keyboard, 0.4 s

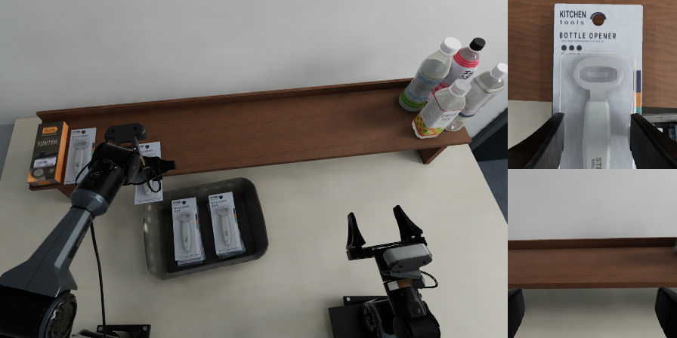R 275 660 226, -17 -1 99, 98 3 17, 100. L -247 711 351, -6 92 38, 99 0 17, 46. Camera 902, 2 89 45, 100 -2 0

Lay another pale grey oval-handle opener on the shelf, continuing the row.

L> a41 f2 w20 x6
